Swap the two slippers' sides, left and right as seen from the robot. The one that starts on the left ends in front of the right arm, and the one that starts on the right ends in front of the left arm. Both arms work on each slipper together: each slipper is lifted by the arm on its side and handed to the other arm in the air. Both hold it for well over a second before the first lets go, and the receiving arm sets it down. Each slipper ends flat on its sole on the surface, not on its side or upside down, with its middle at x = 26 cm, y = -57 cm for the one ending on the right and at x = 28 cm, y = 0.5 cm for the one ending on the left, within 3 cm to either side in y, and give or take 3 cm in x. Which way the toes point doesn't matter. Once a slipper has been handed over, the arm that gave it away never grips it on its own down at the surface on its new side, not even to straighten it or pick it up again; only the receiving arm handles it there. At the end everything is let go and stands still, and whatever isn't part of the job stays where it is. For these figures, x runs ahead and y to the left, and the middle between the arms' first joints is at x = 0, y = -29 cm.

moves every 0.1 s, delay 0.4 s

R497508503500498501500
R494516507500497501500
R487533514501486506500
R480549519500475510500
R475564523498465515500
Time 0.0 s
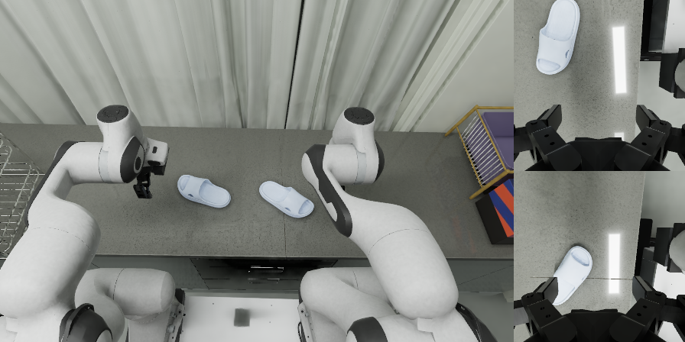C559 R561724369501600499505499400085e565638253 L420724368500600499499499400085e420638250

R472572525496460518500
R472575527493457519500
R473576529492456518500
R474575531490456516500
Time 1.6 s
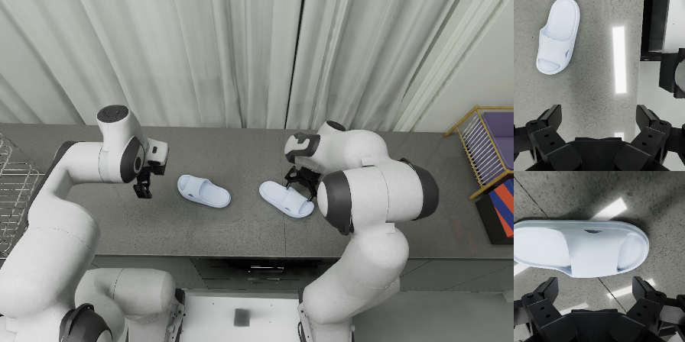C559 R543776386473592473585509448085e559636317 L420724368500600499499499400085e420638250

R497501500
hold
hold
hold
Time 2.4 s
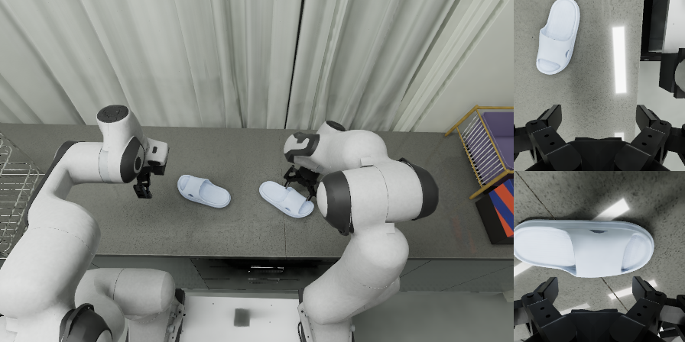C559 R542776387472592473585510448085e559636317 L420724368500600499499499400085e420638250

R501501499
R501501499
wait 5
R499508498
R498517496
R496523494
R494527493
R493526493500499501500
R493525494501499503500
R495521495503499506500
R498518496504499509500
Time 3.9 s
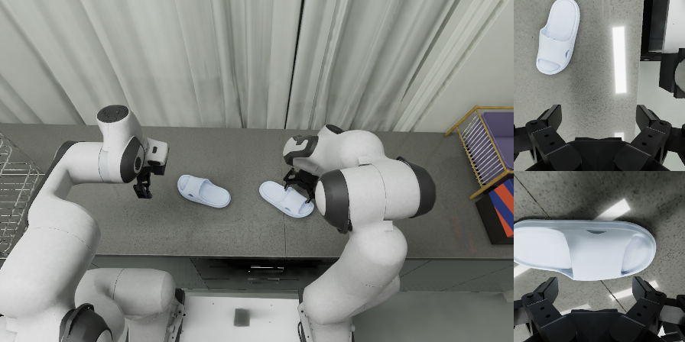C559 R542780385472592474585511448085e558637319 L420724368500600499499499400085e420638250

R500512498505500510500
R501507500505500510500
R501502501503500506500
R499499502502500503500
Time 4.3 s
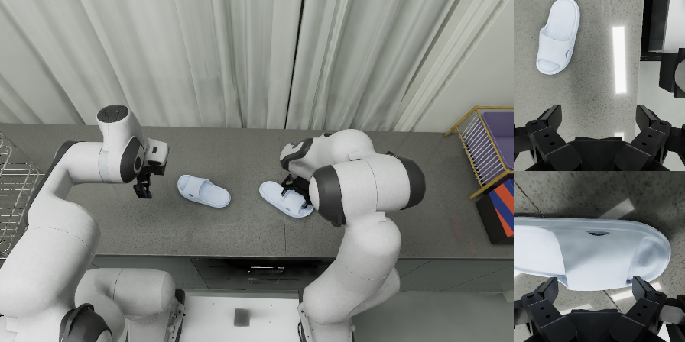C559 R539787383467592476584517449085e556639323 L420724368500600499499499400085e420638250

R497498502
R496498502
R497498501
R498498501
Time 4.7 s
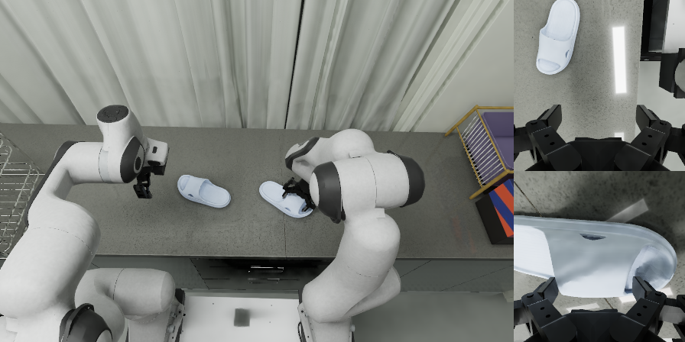C559 R540790383461590480583525450085e556639325 L420724368500600499499499400085e420638250

R500498501
R501498501
R500498501
R500498501
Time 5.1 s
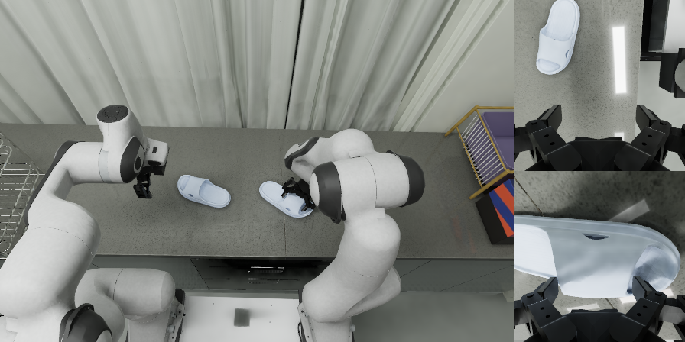C559 R539790383461590480583525450085e557639325 L420724368500600499499499400085e420638250

R499498501
R499498501
R499498501
R499498501
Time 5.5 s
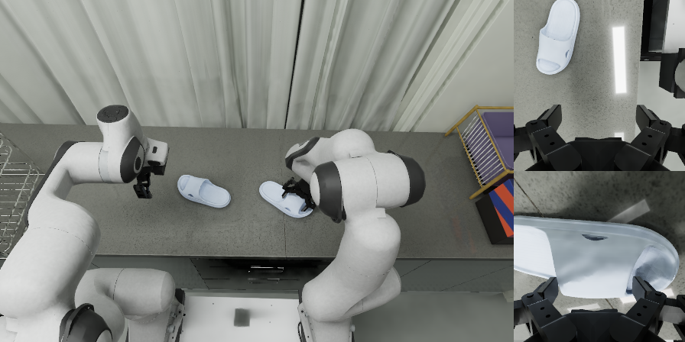C559 R539789383460590481583526450085e557639325 L420724368500600499499499400085e420638250

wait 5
R500501499499500500460
R500501499499500500460
R500501499499500500460
R500501499499500500460
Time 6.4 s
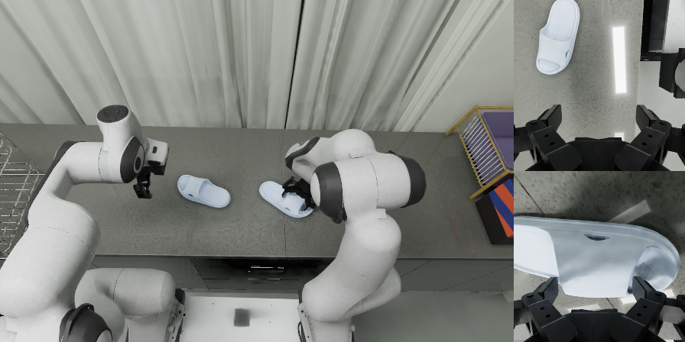C559 R539789384460590481583526450085e557639325 L420724368500600499499499400085e420638250

R500502499499500500460
R500502499499500500460
R500502499
R500502499
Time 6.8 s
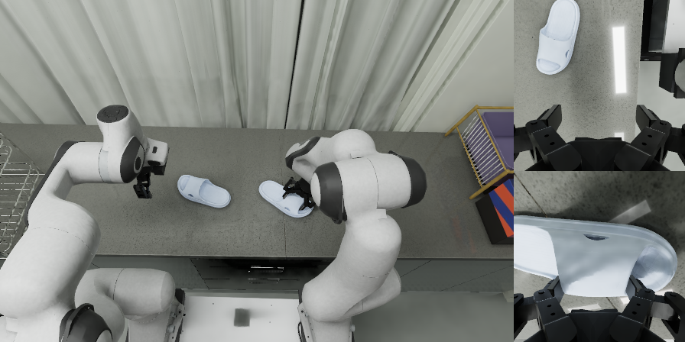C559 R539789384460590481583526450069e557639324 L420724368500600499499499400085e420638250

R500502499
R500502499
R500495499 L508504504500500499460
R500488500 L517508509500500498460
R490474498500496500490 L537518519500499488460
R480461496500492500490 L555528528499497479462
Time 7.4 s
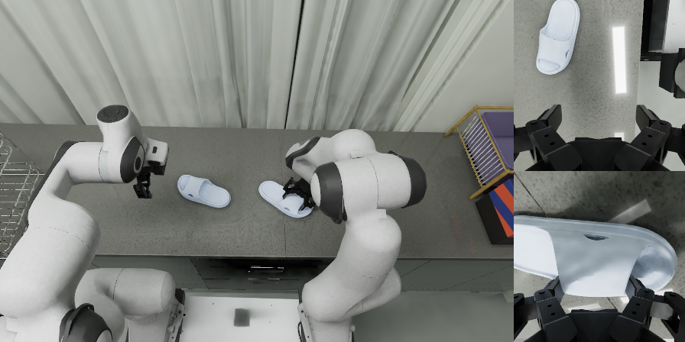C559 R539789383460590481583526450069e557639324 L420724368500600499499499400085e420638250

R459453494501483499490 L567538535498496470477
R441451491502475499490 L571544540498496465487
R428455488502469499490 L572547542498497462500
R423462487502466499490 L571547543499497462500
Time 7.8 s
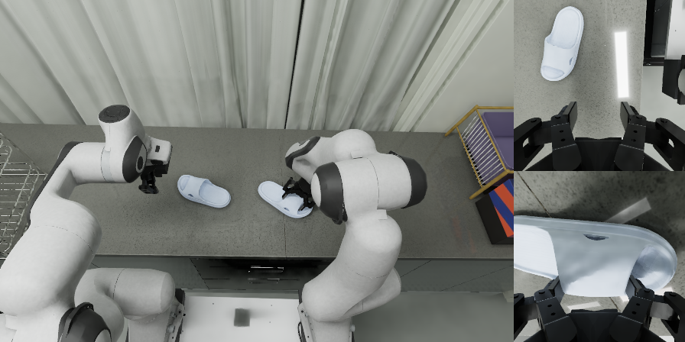C559 R538786383460589478584526452069e557638322 L428725371509600501499501400041e419636255

R432470489502469498490 L570548542499497463500
R441476492502473498490 L570548542500496464500
R459483497502482498490 L559548536500497475500
R471488500501489498490 L548549530500498486500
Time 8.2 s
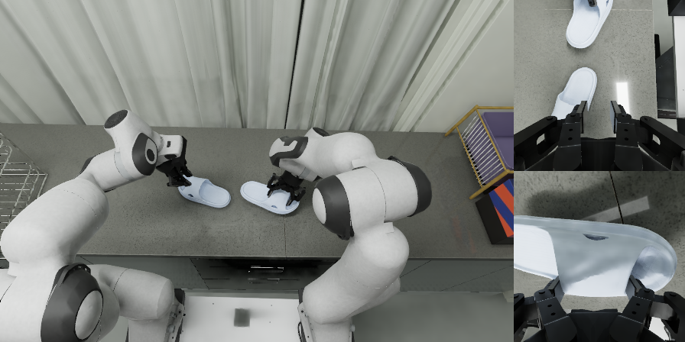C559 R518774380466589468593528477069e555636316 L452736381548588501503500400028e415632272

R487495504501494497490 L533540521499500494500
R496499505500497497490 L524530516
R501500506501498497490 L513517511
R502500505501499497490 L507509508
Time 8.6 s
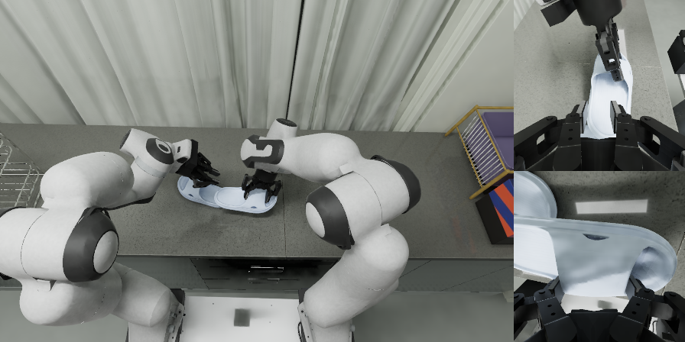C559 R500767377473589463596528499069e552635314 L472749388573568503506498400028e418631293

R502499505 L503504506
R502499505 L502503505
R501499505 L502503504
R500499503 L502503504
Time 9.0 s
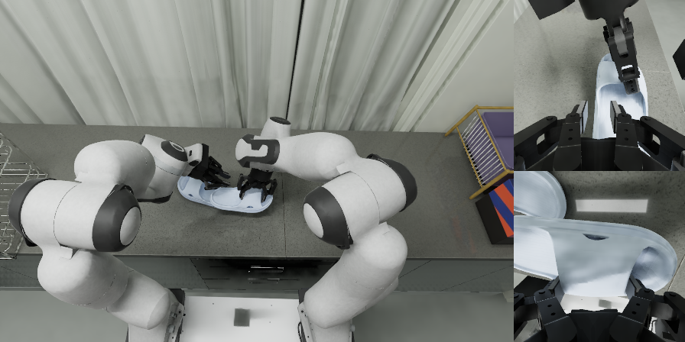C559 R499767377474589462596528500069e551636315 L477756391574567501505496400028e423632304

L502504503
L502504503
L501504502
L501503501
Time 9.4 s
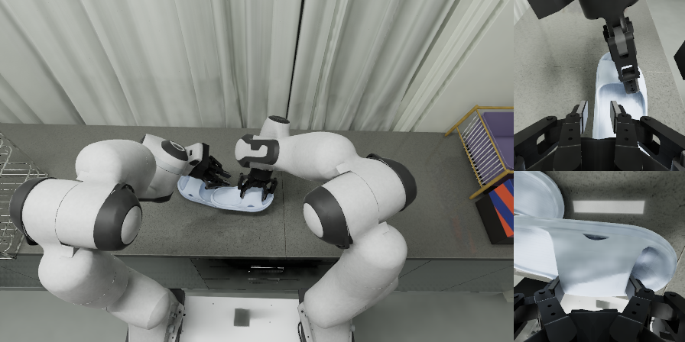C559 R500767378476590463597526501069e551636315 L477755391575566502506497400028e424632304

hold
hold
hold
hold
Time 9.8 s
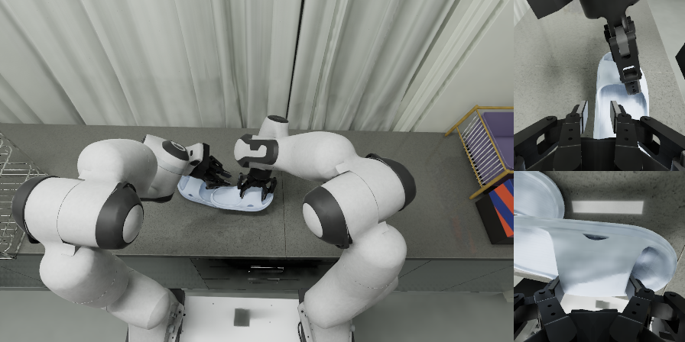C559 R499767378477590462597526501069e550636315 L478756392575567502506497400028e424633305

hold
L504503500
L509507500
L515515500500500501500
L520521500
L522524500
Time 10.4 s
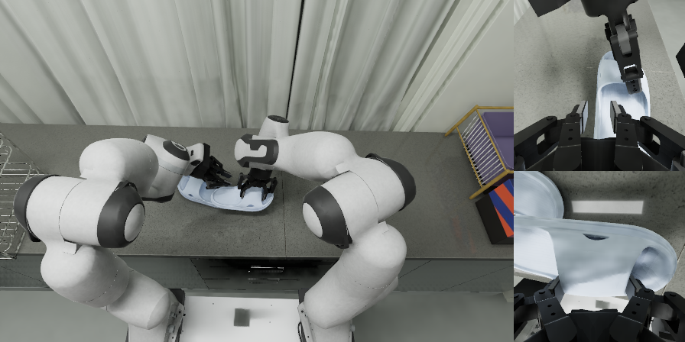C559 R500767378477590462597526501069e550636315 L478757392575567502506497400028e425633306

L521524501
L516519502
L511514503
L505508504
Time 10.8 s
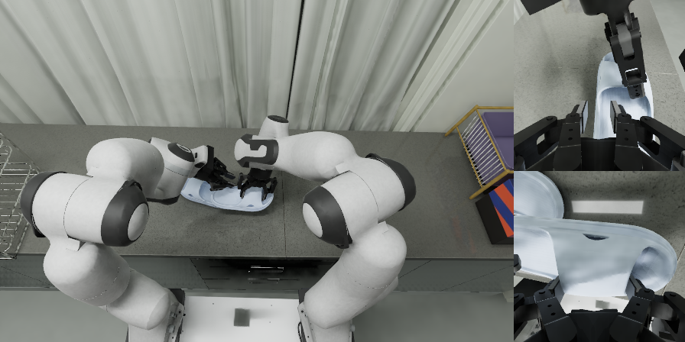C559 R500767378477590462597526501069e550636315 L483760391575567503506497400028e427634309

L502503503
L500501502
hold
hold
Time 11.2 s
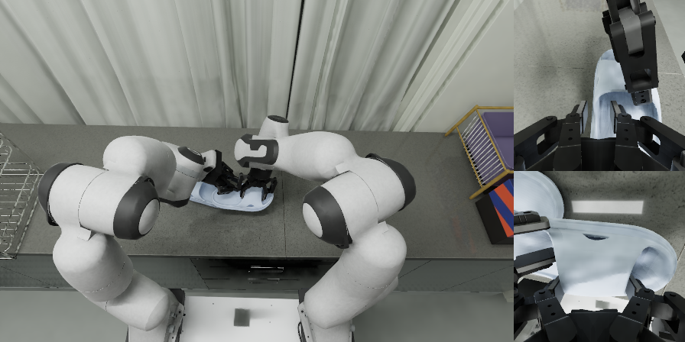C559 R500767378477590462597526501069e550636315 L487766391574567502506497400028e430635313

hold
L500500501500500501472
L500500501500500501472
L500500500500500501475
L500500500500501501491
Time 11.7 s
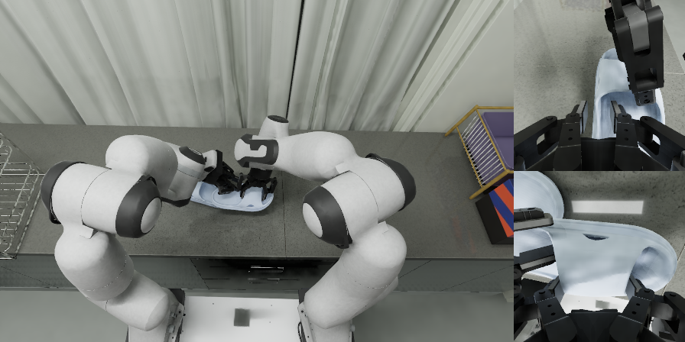C559 R500767378477590462597526501069e550636315 L487766392574567502506497400026e430636313

L500500499500501500494
L500500499500501500495
L500500499499501500495
hold
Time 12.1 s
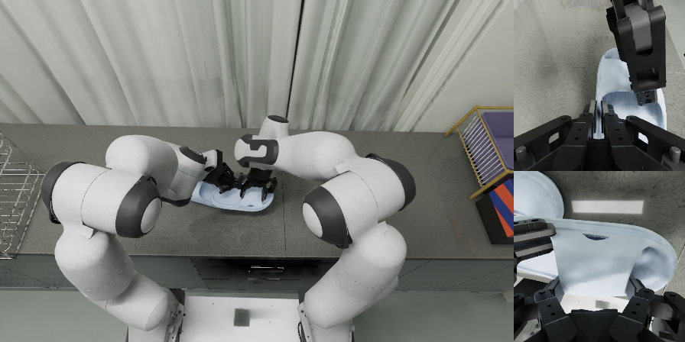C559 R500767378477590462597525501069e550636315 L487766392574568503506497400005e430636313

hold
hold
hold
hold
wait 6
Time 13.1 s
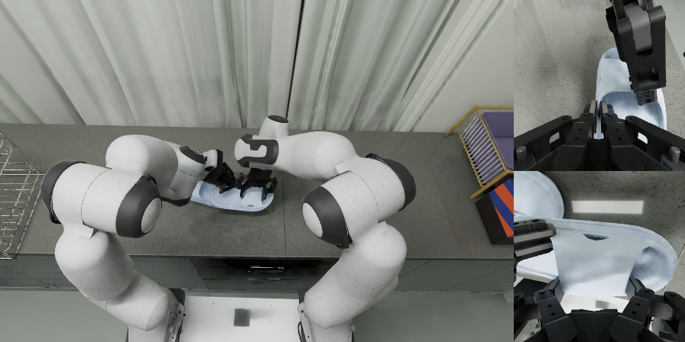C559 R500767378477590462597526501069e550636315 L487766392574568502505497400005e431636313

hold
hold
hold
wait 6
R500500500500500500516
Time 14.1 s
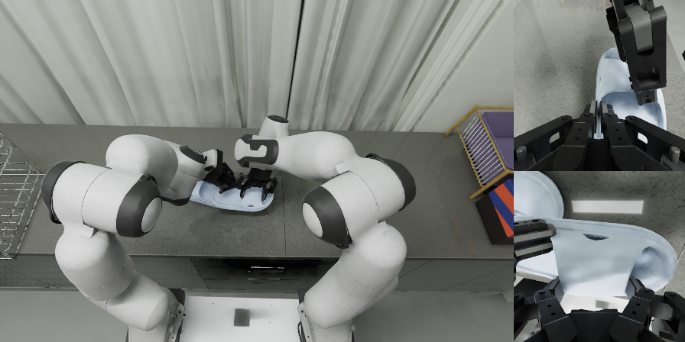C559 R500767378477590462597525501069e550636315 L487766392574568501505496400005e431636314

R500500500500500500516
R500500500500500500516
R500500500500500501512
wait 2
R500502499 L499498501
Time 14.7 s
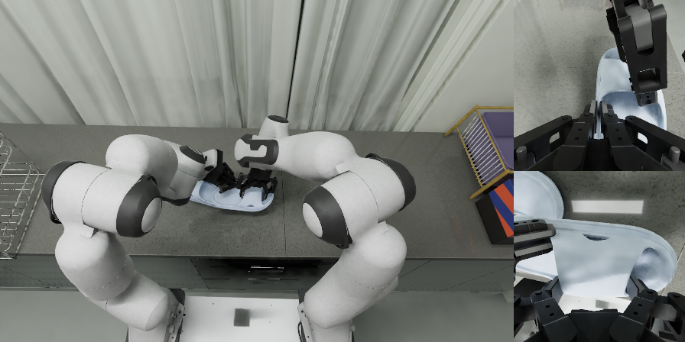C559 R500767378477590462597526501084e550636315 L487766392574567501505496400005e431636314

R500502499 L499498501
R500502499 L499498501
R500502499 L499498501
R500502499 L499498501
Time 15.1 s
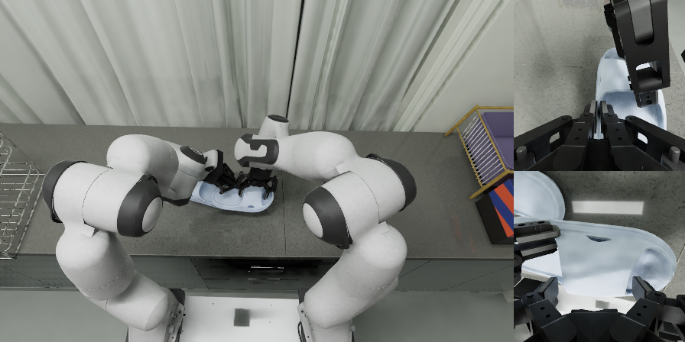C559 R499766378477590463597526502085e551636315 L487766391574568501505496400005e431636314

R503493503 L499498501
R505485506 L499498501
R511467516499503499500 L499498501
R517449526498506499500 L499498501
R522449531494520496500 L490499497
R525455531491533493500 L480501493
R527470528487541491500 L458504482501503500496
R525480524484545493500 L439507471501506500496
R521486523482547496460 L424507462500508499496
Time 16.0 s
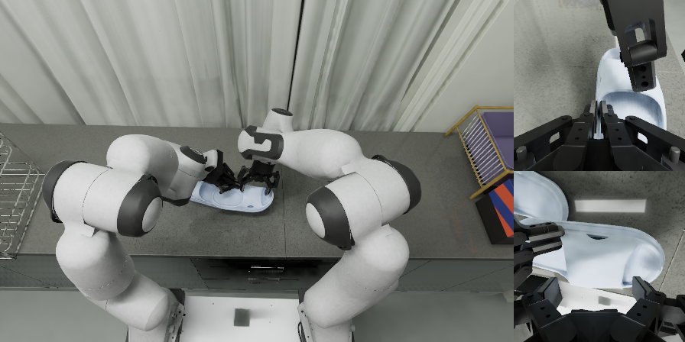C559 R502757383473588462596527495085e553635313 L487766392574568501505496400005e430636314

R521489524482549498460 L417506458500509497496
R521489525482549501460 L417505456500510497496
R521489525482549503460 L419506456501510497496
R522490523482548506475 L421507457501510497496
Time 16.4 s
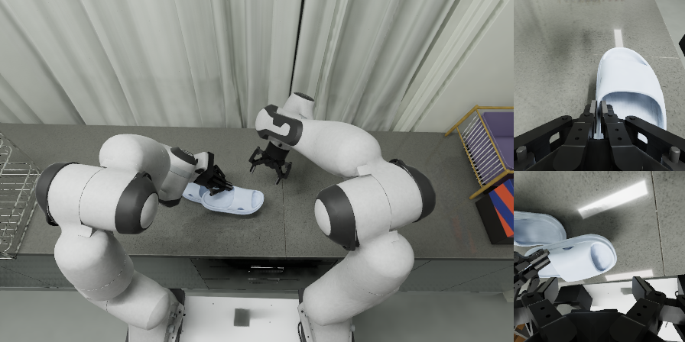C559 R511749390462585464586518451083e557634312 L472770388572570499501497400005e427635314

R523491521483548507486 L423508458500511497496
R523492520485547508500 L428516461500510497496
R523491520487545509500 L432524465500509498496
R520490516491534507500 L452535475499506498496
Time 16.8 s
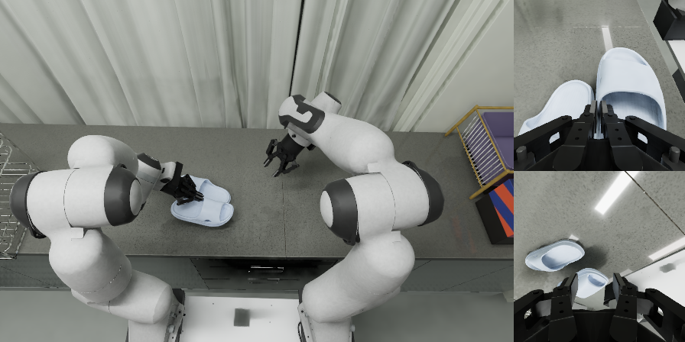C559 R517746399442577474551509414028e560634312 L444773378572569492492497400005e419635313

R518490512494523504500 L470542485498505498496
R511492506496513502500 L487539494497504499496
R504494503498508500500 L497534500497504499496
R500496500498505500500 L502525504498502498496
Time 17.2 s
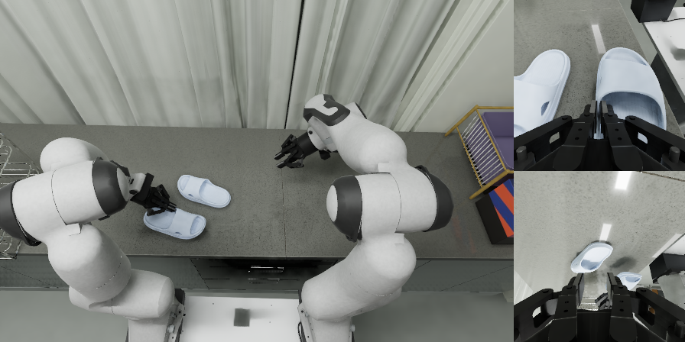C559 R525744406427568494509500400028e563634312 L422776368572569489485500401005e414636315

R499498499499504499500 L503518506
R499498498499503499500 L502512506
R499498498499503499500 L501508506
R499498498 L501506506
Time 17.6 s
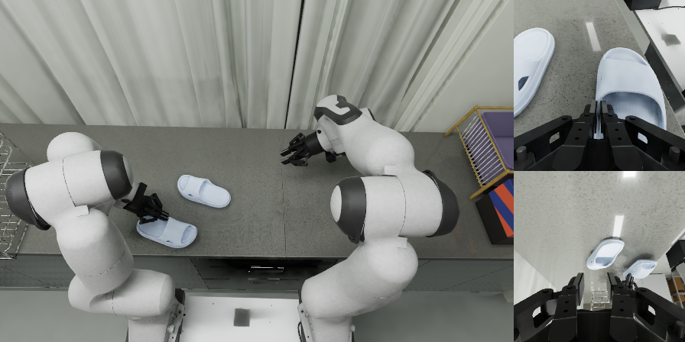C559 R528742408425566499500499400028e564633310 L418785365571569485482497402005e413640323

R498498498 L502505506
R498499499 L501505504
L501504502
L500503501
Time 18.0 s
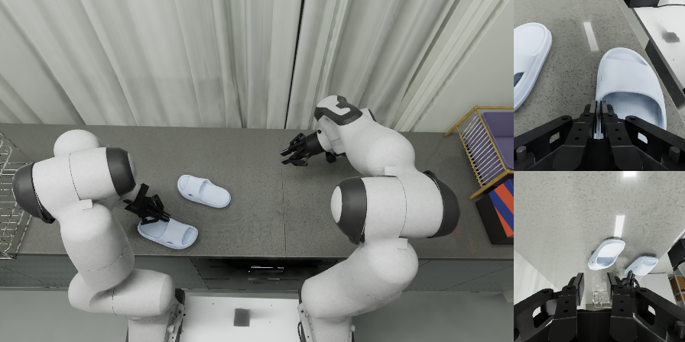C559 R528742408425567500498498400028e564633309 L418787365571569484481497402005e413642327

hold
hold
hold
hold
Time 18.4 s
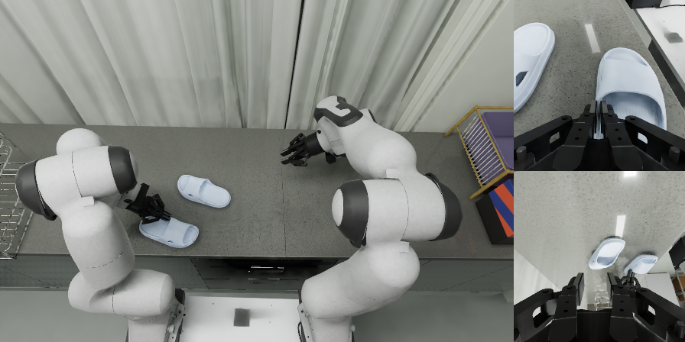C559 R527742407426567501497498400028e565633308 L419788366572567484482497402005e413643328

L499499500500500501518
L498497500500500501518
L492489501500500501518
L486482502500500501505
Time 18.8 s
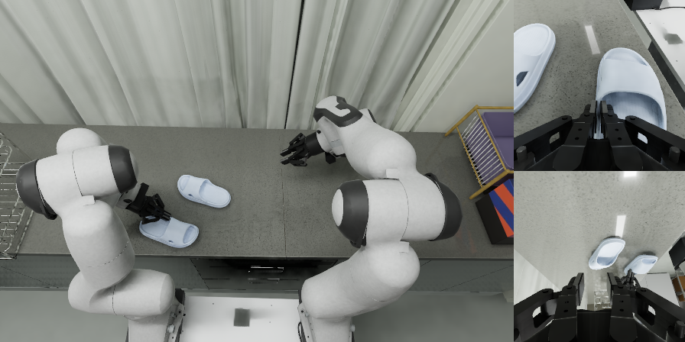C559 R527742407426567501497498400028e565633308 L419788366573567484482497402005e413643329

L481463508500498503540
L477445513499495505540
L489441519498484515540
L503442524498474524540
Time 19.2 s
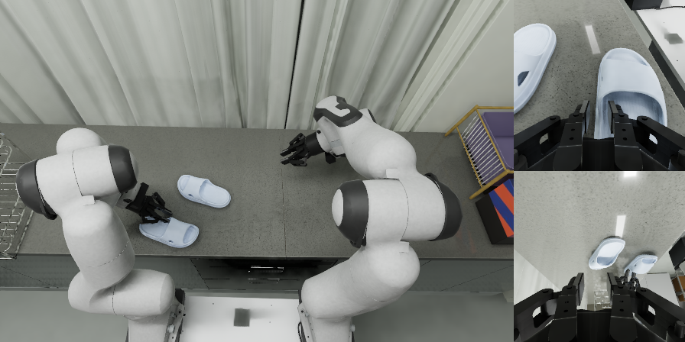C559 R527742407426567501497498400028e565633308 L418788367573567485482498402022e412642327

L519455524496467531534
L533465520494465533521
L538477517491465533509
L535485517488464532500
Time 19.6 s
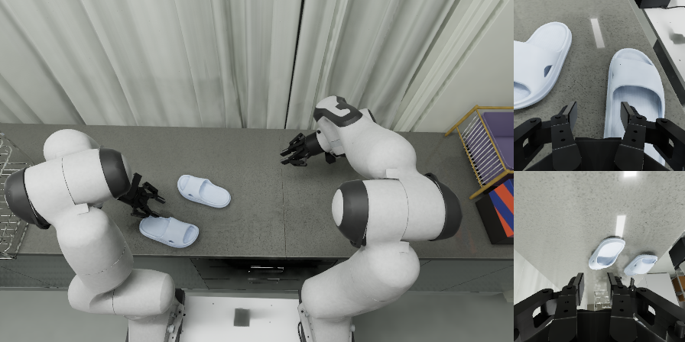C559 R527742407426567501497498400028e565633308 L411777376565575492494494400064e412638318

L529492521485463532500
L524496523483463530500
L518497521486469525500e512502513
L519498529483466525500e513506530
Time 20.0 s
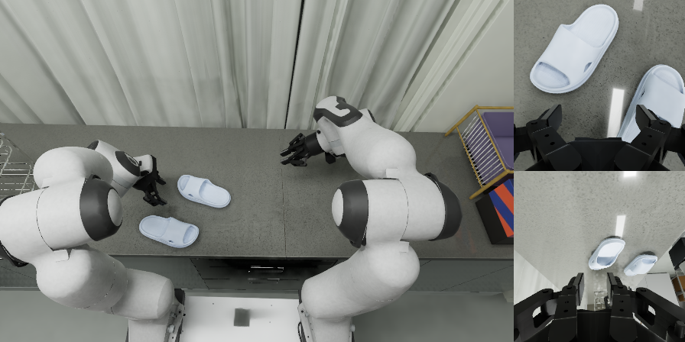C559 R527742407426567500497497400028e565633308 L420770384538593503530491405085e416632301

L519501535479463526500
L520504539473461525500
L520507543470460524500e520532585
L519516544474467519500
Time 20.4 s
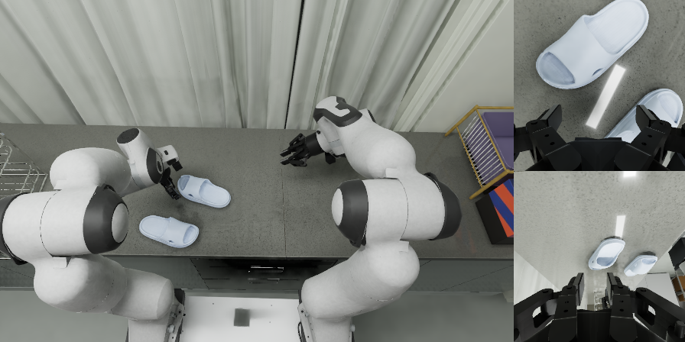C559 R527742407426567500497497400028e564633308 L427769388515599497558489419085e420632302

L518524543480476515500
L508528528488486511500
L500524514494492508500
L495511506498495506500
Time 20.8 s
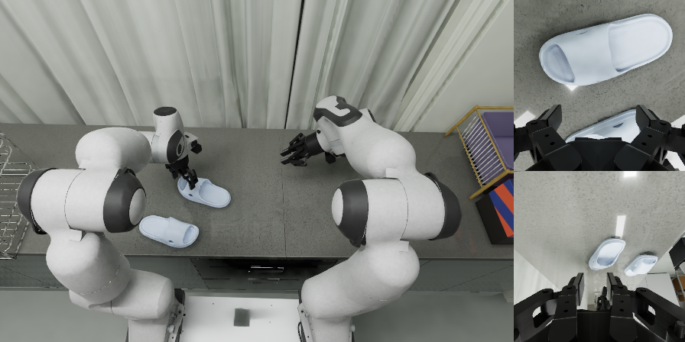C559 R527742408426567501497498400028e564633309 L437769396501596471586485451085e424637317

L493497502500496505500
L494489503502497504500
L496486503502498504500
L496487502502498504500
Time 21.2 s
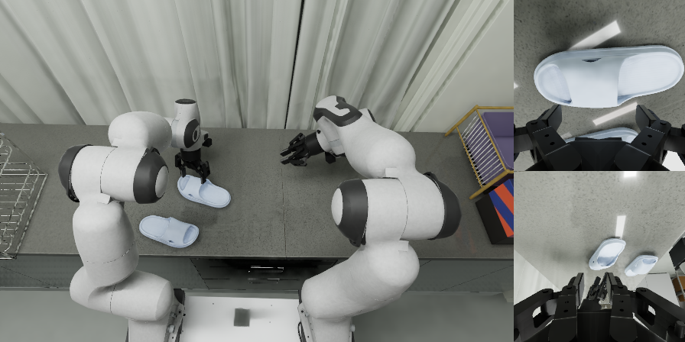C559 R527742408426567501497498400028e564633309 L440780402498592460591485461085e428646333

L497487501502498504500
L497488500502499504500
L497490499501499503500
L496494498
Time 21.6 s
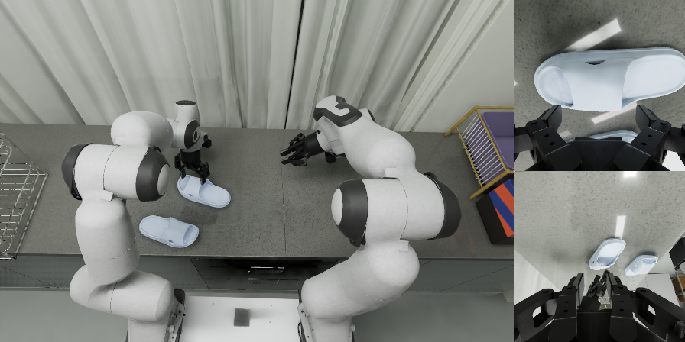C559 R527742408426567501497498400028e564633309 L440780402497592460591486462085e429647334

L496498497
L497502497
L498503497
L499503497
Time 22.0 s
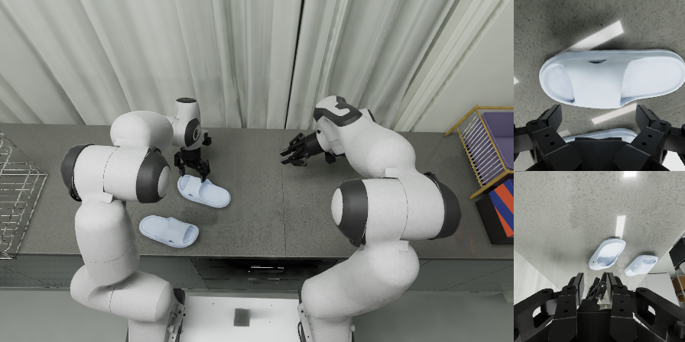C559 R527742408426567501497498400028e564633309 L440776403496592461593489464085e429646333

L500502498
hold
hold
L501501502
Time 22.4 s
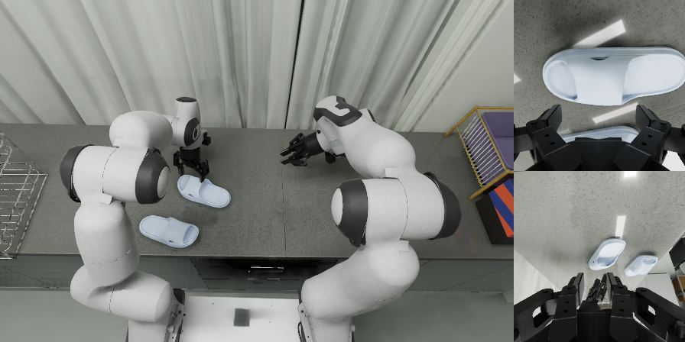C559 R527742408426567501497498400028e564633309 L439776402495592461593490464085e429645332

L501500502
L501500502
hold
hold
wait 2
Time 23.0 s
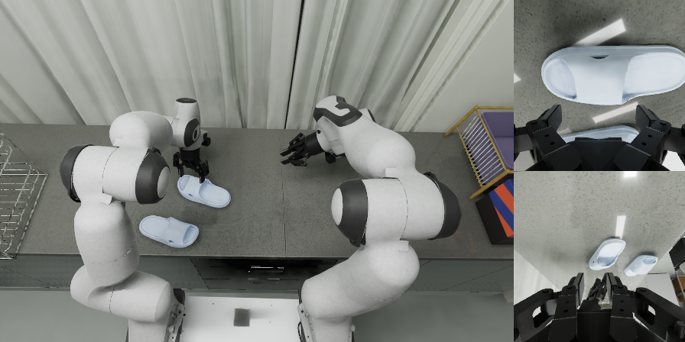C559 R527742408426567501497498400028e564633309 L439777402495592461593490464085e429645332

L501507498
L502513497
L501520494
L501525492
L500527492499500498500
L499529493498500496500
L499527495496500492500
